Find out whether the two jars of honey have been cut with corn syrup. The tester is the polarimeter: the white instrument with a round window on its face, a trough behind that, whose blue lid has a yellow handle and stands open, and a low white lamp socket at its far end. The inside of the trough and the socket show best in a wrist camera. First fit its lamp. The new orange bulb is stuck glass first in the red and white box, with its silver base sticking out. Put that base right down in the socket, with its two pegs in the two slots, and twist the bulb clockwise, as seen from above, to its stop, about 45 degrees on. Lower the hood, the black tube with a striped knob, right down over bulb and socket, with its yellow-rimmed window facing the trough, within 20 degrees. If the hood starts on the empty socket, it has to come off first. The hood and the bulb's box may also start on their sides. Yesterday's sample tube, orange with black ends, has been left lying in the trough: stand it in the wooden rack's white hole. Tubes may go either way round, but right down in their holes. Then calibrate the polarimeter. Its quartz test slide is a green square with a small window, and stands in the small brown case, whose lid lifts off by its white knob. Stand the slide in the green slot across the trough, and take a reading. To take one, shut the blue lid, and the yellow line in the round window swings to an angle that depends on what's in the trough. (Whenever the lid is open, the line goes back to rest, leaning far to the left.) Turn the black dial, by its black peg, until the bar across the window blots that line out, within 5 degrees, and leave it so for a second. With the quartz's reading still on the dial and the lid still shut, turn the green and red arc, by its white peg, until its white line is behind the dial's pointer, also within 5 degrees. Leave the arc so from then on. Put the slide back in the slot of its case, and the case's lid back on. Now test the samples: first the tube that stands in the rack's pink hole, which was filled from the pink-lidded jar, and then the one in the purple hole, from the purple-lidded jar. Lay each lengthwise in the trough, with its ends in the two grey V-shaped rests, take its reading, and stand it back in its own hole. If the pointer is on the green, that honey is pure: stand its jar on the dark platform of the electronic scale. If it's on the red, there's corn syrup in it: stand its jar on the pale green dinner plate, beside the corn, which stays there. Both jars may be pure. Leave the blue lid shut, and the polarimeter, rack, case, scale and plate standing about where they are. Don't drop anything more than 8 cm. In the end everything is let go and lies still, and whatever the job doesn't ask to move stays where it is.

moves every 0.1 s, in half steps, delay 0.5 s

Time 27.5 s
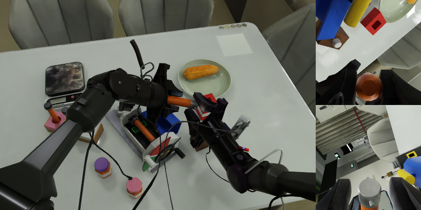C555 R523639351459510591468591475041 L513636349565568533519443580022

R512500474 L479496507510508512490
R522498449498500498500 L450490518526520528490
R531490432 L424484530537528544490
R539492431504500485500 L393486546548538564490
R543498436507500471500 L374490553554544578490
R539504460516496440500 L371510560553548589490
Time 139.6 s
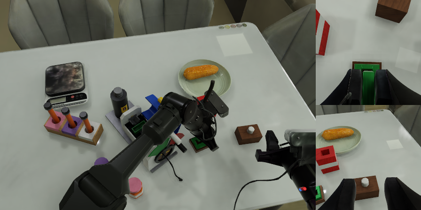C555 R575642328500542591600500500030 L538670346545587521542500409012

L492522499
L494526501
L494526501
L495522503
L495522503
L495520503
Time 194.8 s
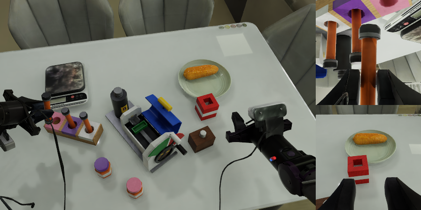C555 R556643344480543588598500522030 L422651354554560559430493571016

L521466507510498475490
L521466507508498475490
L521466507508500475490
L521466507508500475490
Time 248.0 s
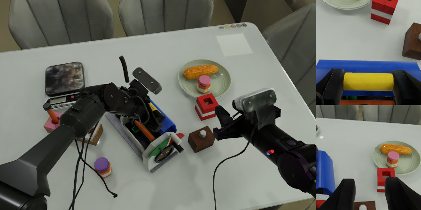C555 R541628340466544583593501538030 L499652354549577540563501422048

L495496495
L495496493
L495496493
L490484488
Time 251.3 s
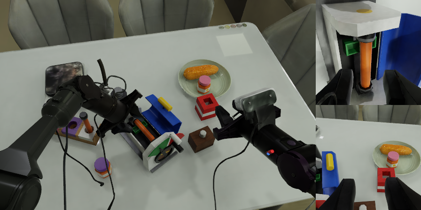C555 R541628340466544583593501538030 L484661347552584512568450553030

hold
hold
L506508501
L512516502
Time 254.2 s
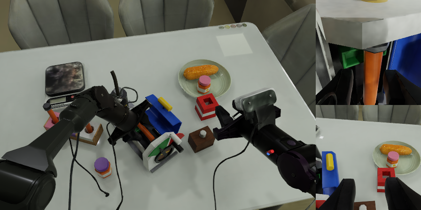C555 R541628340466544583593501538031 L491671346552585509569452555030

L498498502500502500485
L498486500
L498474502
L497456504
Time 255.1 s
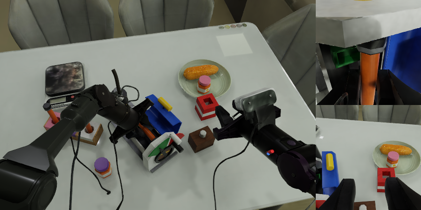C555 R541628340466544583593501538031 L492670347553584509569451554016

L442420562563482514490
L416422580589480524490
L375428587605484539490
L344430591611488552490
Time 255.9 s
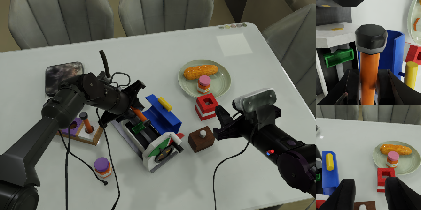C555 R541628340466544583593501538031 L481651356542580542572442538016

L361478482578484585490
L387496448561486577490
L435514451542494557490
L470522471532500540490
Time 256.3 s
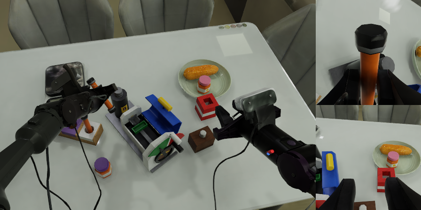C555 R541628340466544583593501538031 L457649365518562576587454517016

L490510496526504524490
L501504506524506516490
L508486511520506511490
L508472513521506507490
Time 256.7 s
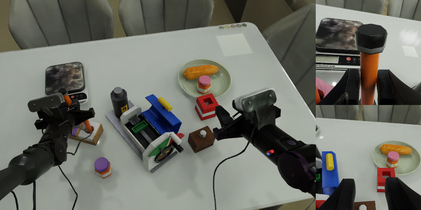C555 R541628340466544583593501538031 L435655359492539592598488514016

L508470513519506507490
L508470511519506507490
L508470511519506507490
L508470511517506507490
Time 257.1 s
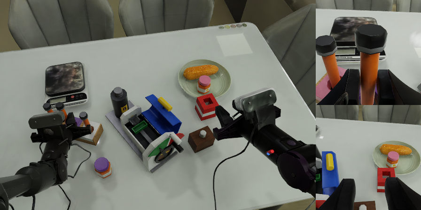C555 R541628340466544583593501538031 L431662355486534593599498515016

L506472511517504505490
L503474509514502504490
L501480506510502502490
L499486504506500501490
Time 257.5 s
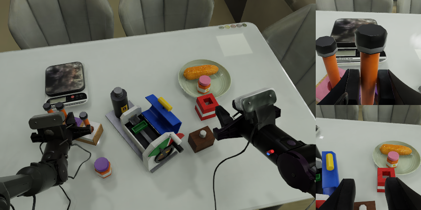C555 R541628340466544583593501538031 L431662356486533593599499515016

L500492502
L500494502
L498496502
hold
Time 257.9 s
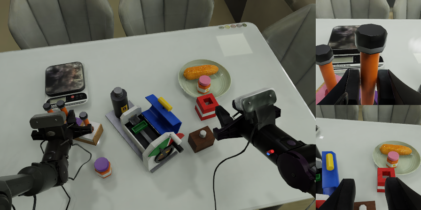C555 R541628340466544583593501538031 L432660357488528595599500513016

hold
L498488500503502507490
L496480499504504513490
L500486500503506505490
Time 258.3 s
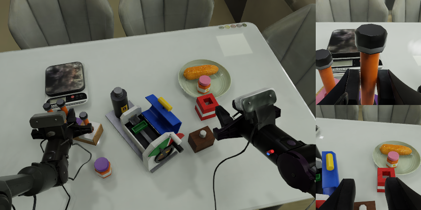C555 R541628340466544583593501538031 L432659357488526596599501512016

L502494500501506496490
L502506500501504494490
L500516500
L500514500
L498512498
L498508498
L498506498
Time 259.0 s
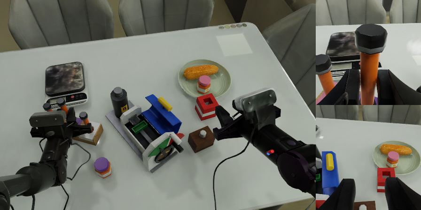C555 R541628340466544583593501538031 L432658357490525596600502509016

L498506498
L498506498
L498506498
L498504498
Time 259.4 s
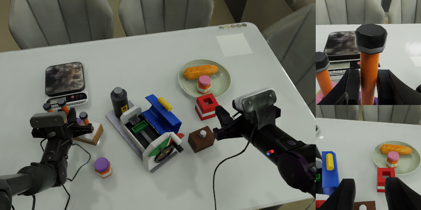C555 R541628340466544583593501538031 L433659358491524597600501509016

L498504498
hold
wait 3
L500502498
L498504498
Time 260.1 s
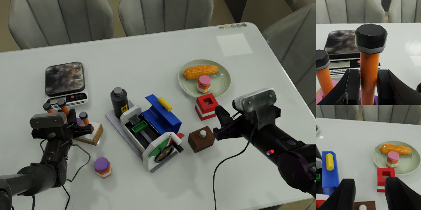C555 R541628340466544583593501538031 L432660357491525597600501509016

L500508498
L500512500
L500514500
L500514500
L500514500
L500514500
L500514500
L500518500
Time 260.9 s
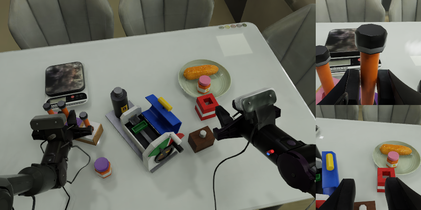C555 R541628340466544583593501538031 L432661357491525596600501509016

L500516500
L500516500
L502514500
L502514500
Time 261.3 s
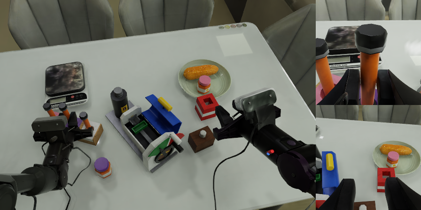C555 R541628340466544583593501538031 L432664357491525597600501509016

L500514500
L502516500
L502514500
L502512500
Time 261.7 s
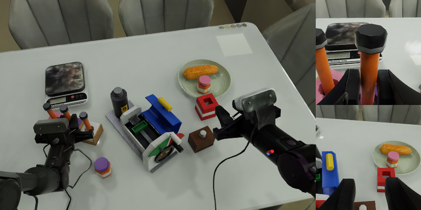C555 R541628340466544583593501538031 L432667357491525596600501509016

L502512500
L502508500
L502506500
L502506500
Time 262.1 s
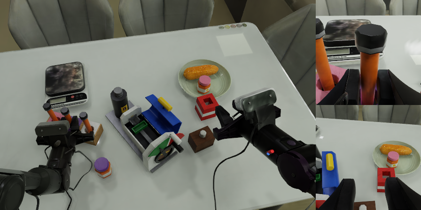C555 R541628340466544583593501538031 L432669357491525596600501509016

L502506500
L502506500
L502506500
L502506500
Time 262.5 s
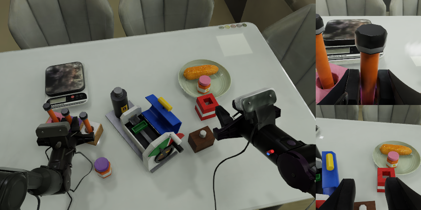C555 R541628340466544583593501538031 L432670357491523597600501509016

L502506500
L502506500
L500506500
L500504500
L500504500
L500506498
L500504498
L500504498
L498504498
L498504498
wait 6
L500502500500500500515
L500502500500500500515
L500502500500500500511
L500488502
L499482504508500501500
L499482504508500501500
L502482488
L504486472504500501500
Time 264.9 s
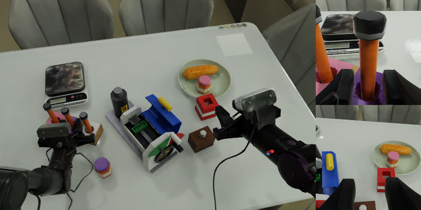C555 R541628340466544583593501538031 L432673357491527596600501509029

L505486444
L508480426500500500500
L516476413489500492507
L524474411476502486507
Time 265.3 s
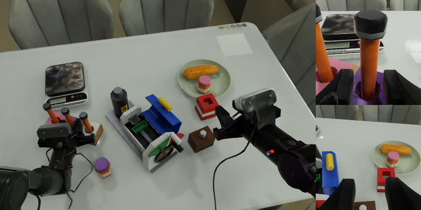C555 R541628340466544583593501538031 L432672357491526596600501509029

L551478395466510482526
L574486376460518482523
L592506369455532491512
L598524370453542501500
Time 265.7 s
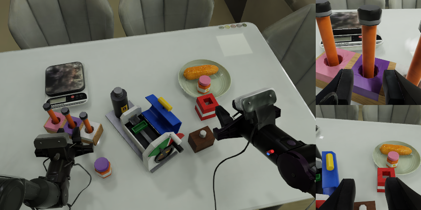C555 R541628340466544583593501538031 L433671347492527596600502508031

L588548407461546516500
L576564441468548525500
L548558479478532521500
L529550498485520516500
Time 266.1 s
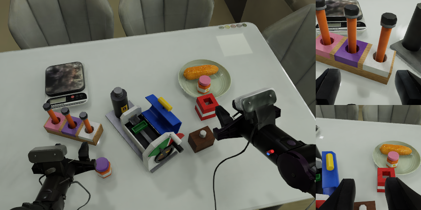C555 R541628340466544583593501538031 L444663326504543590600492500058

L515536506491508509500
L510528504493504507500
L506520501495504505500
L504518501495504503500
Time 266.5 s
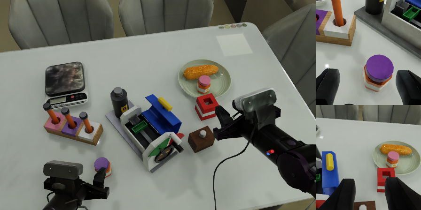C555 R541628340466544583593501538031 L456668315520557580597498477059

L504518501495502503500
L502518500493500503500
L500514500
L500508500
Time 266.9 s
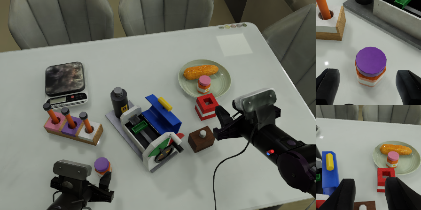C555 R541628340466544583593501538031 L458670315521559578597499475059

L500508498
L500506498
L500504498
hold
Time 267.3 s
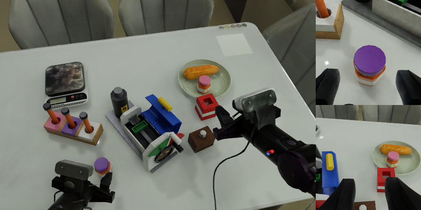C555 R541628340466544583593501538031 L458671316521560577597500474059

hold
hold
hold
L503506507
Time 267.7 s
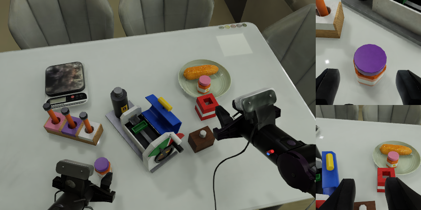C555 R541628340466544583593501538031 L458672316521561577597500474059

L508512515500502500500
L511524532
L515530545
L513524543505502497500
L508516536507500497500
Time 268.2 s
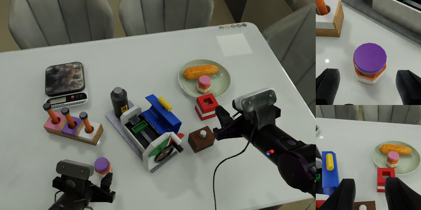C555 R541628340466544583593501538031 L458672316520561576597500474059

L502502523507500497500
L500494514505498497500
L498490510505498497500
L497490506
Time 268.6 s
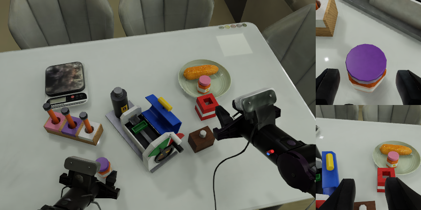C555 R541628340466544583593501538031 L460678320521563575596501472059

L497490506
L497490506
L497490504
L500492502
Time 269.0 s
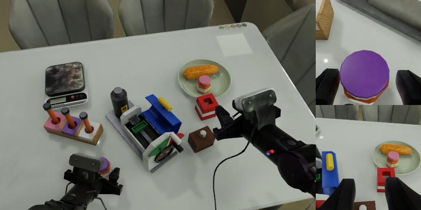C555 R541628340466544583593501538031 L461680323522563575596501472059

L500494502
L500494500
L500496500
hold
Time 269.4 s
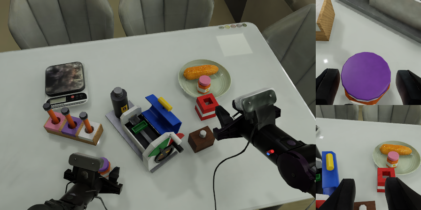C555 R541628340466544583593501538031 L461680323521562575596501472059

hold
hold
L500500500500500500460
L500500500500500500460
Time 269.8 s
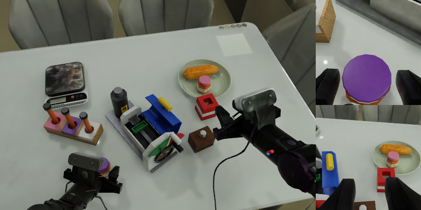C555 R541628340466544583593501538031 L461679323522561576596500472059

L500500498500500500460
L500502498500500500460
L500500500500500500460
L500486500
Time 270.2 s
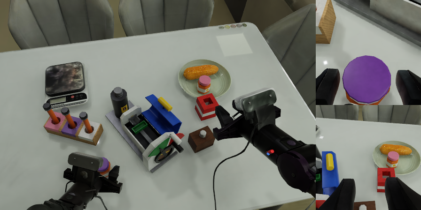C555 R541628340466544583593501538031 L461679324522561576596500472045

L500470500
L501444504
L502422511
L511400548502502500490
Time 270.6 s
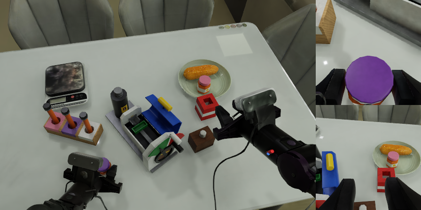C555 R541628340466544583593501538031 L461679324522561576596500472045

L517390582504502499490
L514386616506500499490
L509386631506500501490
L490400642504496503490
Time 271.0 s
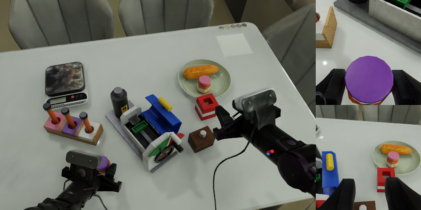C555 R541628340466544583593501538031 L461673323522561576596500472045

L471418645501492504490
L443436643502484502490
L425444640500480500490
L410452635500476500490
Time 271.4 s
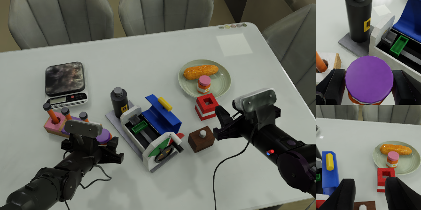C555 R541628340466544583593501538031 L464655338523558578596498473045

L402456632500476500490
L395460625502474498490
L390464618504474501490
L388470604504474499490
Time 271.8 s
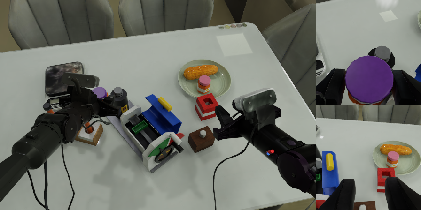C555 R541628340466544583593501538031 L459644363517557580598500479045

L388474592502474500490
L394482570502474500490
L401488551502476500490
L429500529502482500490
